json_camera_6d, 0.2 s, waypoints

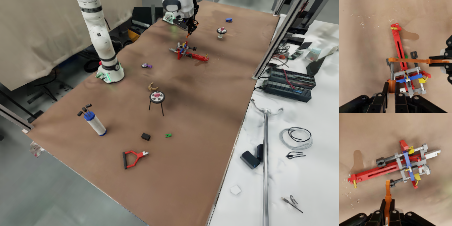R 154 -606 1154, 22 21 95, -74 -60 31, 10. L 179 -711 1174, 13 66 74, -65 62 -44, 13. Camera 852, -2 -57 -82
{"right": {"position": [0.154, -0.606, 1.154], "rotation": [-0.636, 0.771, -0.026, -0.740, -0.600, 0.305], "gripper": 0.010}, "left": {"position": [0.179, -0.711, 1.174], "rotation": [0.746, 0.429, -0.509, -0.653, 0.618, -0.437], "gripper": 0.013}}

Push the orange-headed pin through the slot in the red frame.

{"right": {"position": [0.154, -0.606, 1.154], "rotation": [-0.634, 0.773, -0.025, -0.741, -0.599, 0.304], "gripper": 0.000}, "left": {"position": [0.173, -0.714, 1.178], "rotation": [0.748, 0.432, -0.505, -0.653, 0.617, -0.440], "gripper": 0.000}}
